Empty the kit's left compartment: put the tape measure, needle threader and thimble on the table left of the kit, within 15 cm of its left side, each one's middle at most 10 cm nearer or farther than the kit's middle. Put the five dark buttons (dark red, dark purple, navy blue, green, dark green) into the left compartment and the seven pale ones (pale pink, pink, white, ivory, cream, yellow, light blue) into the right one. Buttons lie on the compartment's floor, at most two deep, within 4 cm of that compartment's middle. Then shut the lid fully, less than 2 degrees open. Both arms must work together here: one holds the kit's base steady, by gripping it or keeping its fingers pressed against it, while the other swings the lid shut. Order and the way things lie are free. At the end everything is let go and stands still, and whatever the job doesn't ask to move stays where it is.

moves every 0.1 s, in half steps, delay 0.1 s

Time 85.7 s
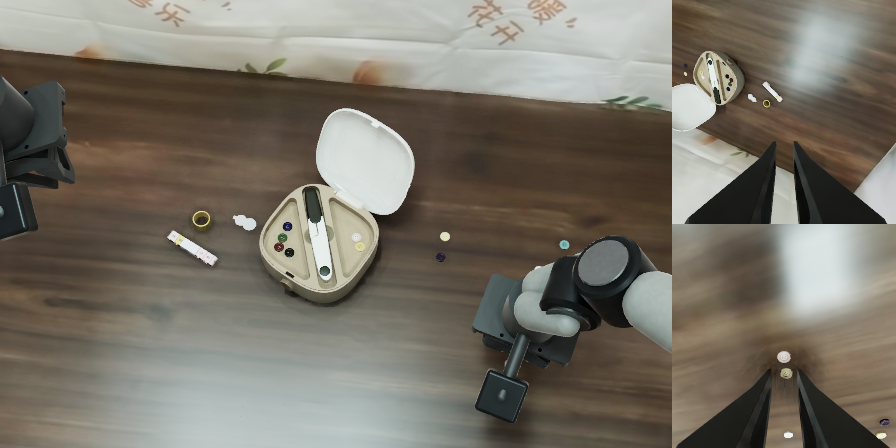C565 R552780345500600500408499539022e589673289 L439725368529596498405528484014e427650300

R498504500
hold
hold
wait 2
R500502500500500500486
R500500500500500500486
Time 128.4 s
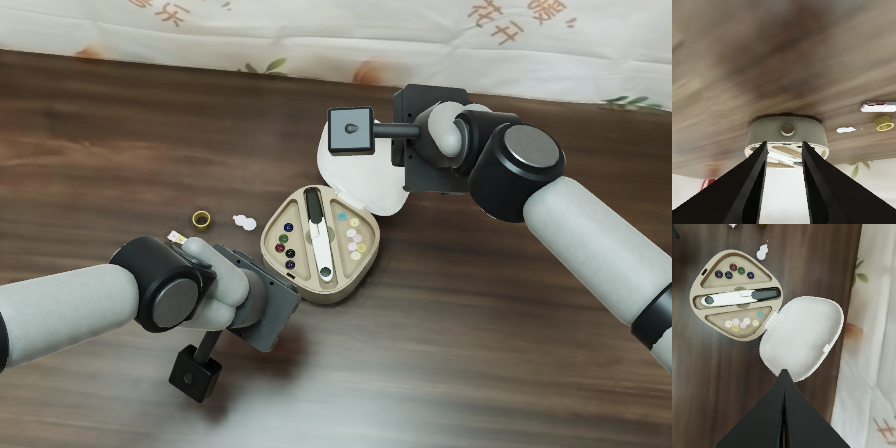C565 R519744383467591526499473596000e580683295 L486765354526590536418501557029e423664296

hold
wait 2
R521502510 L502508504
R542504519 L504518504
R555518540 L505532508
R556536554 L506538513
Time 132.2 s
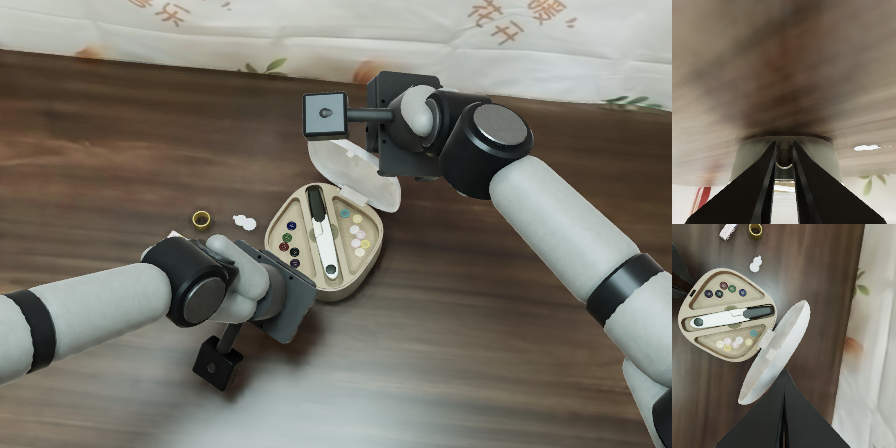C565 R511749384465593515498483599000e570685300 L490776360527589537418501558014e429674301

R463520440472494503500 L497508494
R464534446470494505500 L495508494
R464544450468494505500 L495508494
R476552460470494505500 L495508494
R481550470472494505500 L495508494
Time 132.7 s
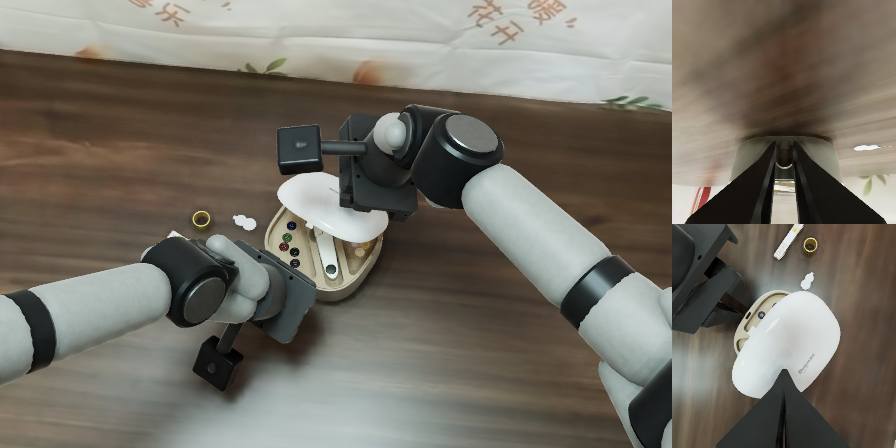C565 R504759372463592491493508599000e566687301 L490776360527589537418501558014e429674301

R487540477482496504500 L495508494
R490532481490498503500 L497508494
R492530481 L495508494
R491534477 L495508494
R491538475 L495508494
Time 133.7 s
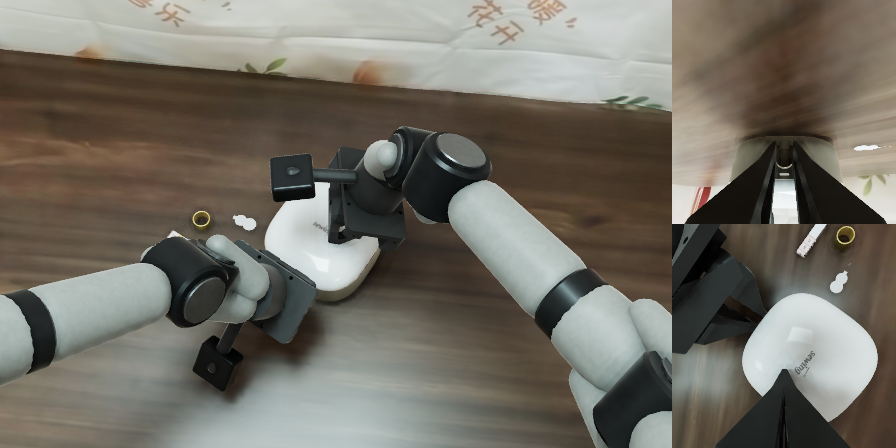C565 R503765369461591486492512599000e562690301 L490776360527589537418501558014e429674301

R498524480 L495508494
R498524480 L497508494
R498524480 L495508494
R498524480 L495508494
R498524480 L497508494
R498524480 L495508494
R498524480 L495504494498500502517
R498524480 L497498494498500502517
R498524480 L495498494500500502512
R498524480 L493498495
R496518484 L488496483
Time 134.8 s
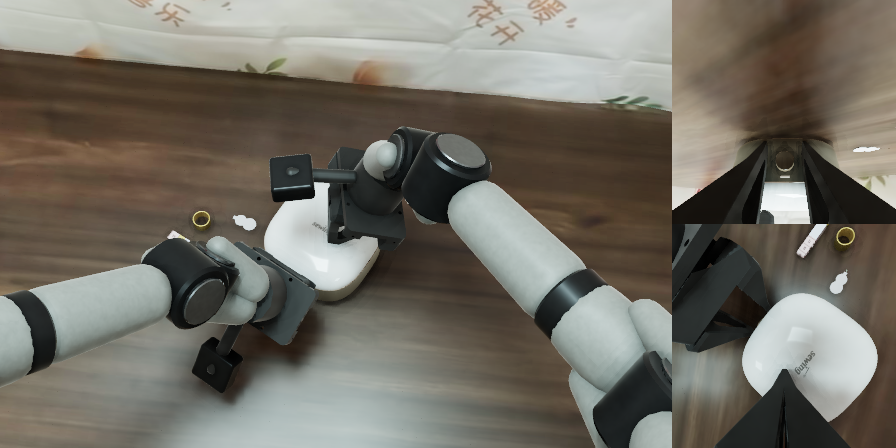C565 R502765369461591486492512599000e562690301 L490777359527589537419500558030e428673300

R497512488 L479494476
R495496492 L470482469
R498480496 L466466469
R507458493 L469452475
R515442490 L470448479
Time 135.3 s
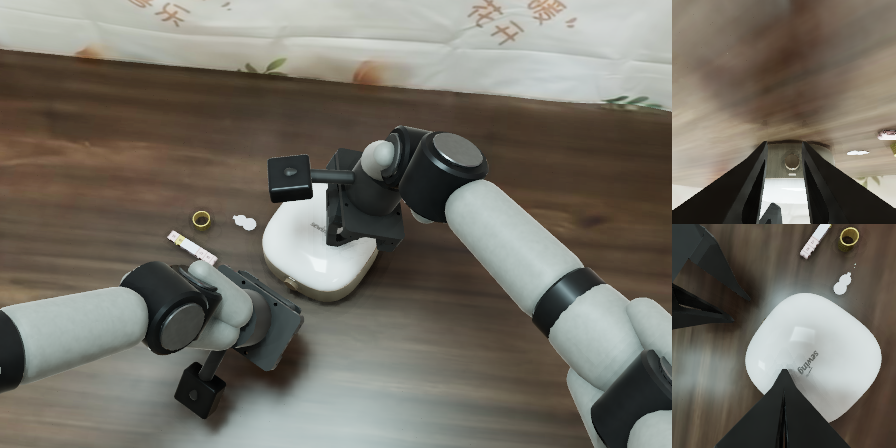C565 R501763368461591484492514599000e564689301 L485772350527590536419501559030e423669296

R534436484502500500531 L479452490
R550444476500500498531 L486458498
R548458477498500498524 L492472503
R538468484498502498505 L496486498
R519484488 L494496497
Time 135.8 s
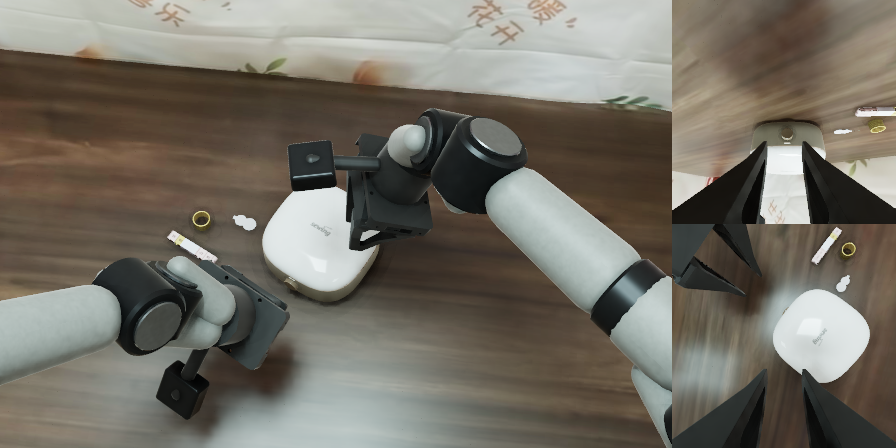C565 R509749364461591485492513599030e574684299 L483764349527589537419500558030e420662293

R505494491 L496496496
R501500494 L496496498
R499500494 L496496498
R499498494 L496498498
R499498494
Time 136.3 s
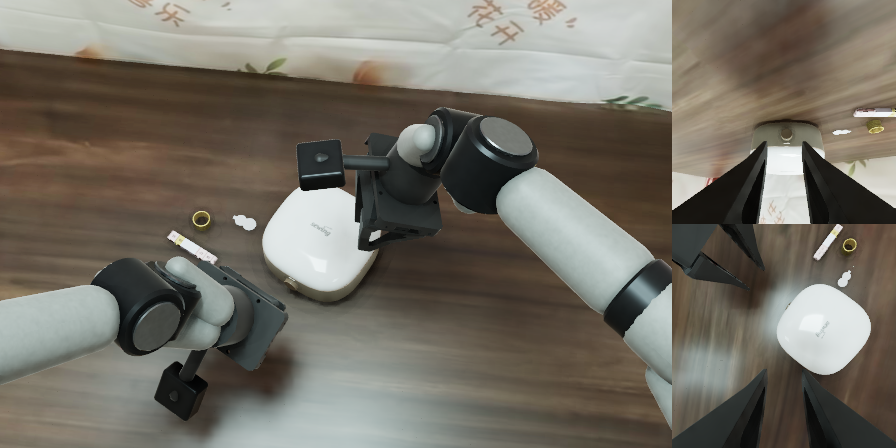C565 R510749364461591484492514599030e576683298 L483764349526589537418500558030e420662293

R502500496
hold
hold
hold
hold
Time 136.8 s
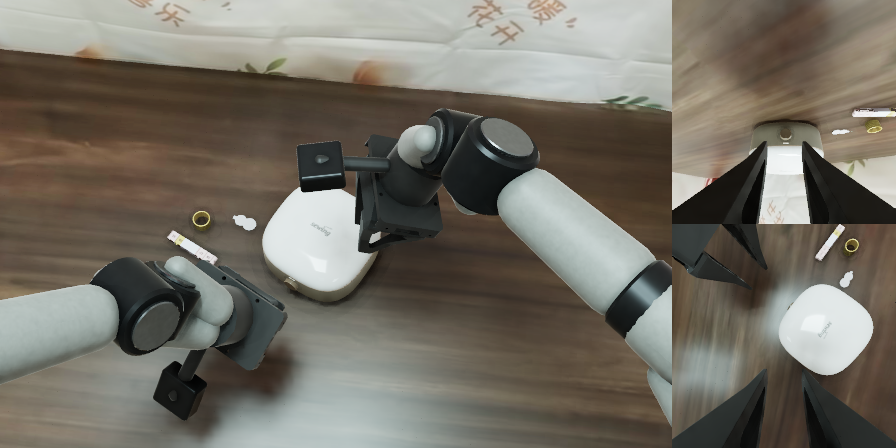C565 R510749363461591484492514599030e576683298 L483764349526589537418500558030e420661293

hold
hold
hold
hold
hold
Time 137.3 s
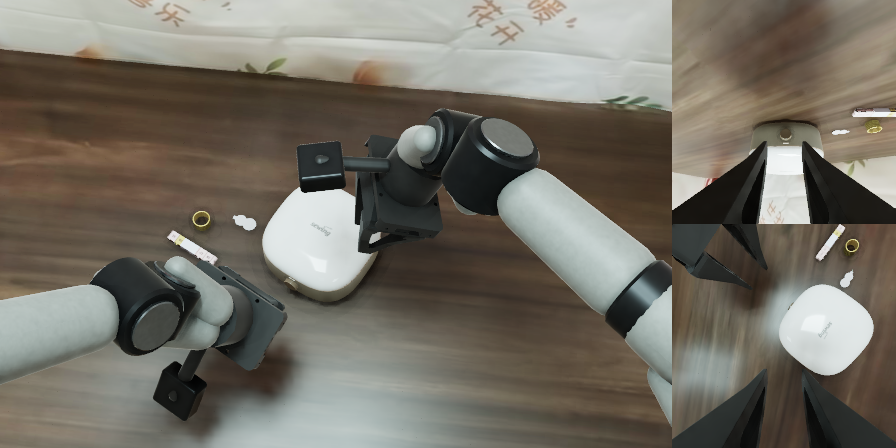C565 R510749363461591484492514599030e576683298 L483764349526589537418500558030e420661293

hold
hold
hold
hold
hold
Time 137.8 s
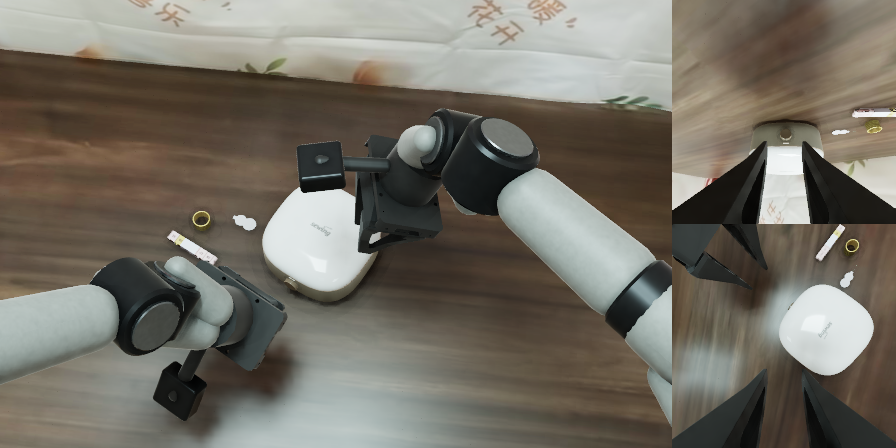C565 R510749363461591484492514599030e576683298 L483764349526589537418500558030e420661293

done
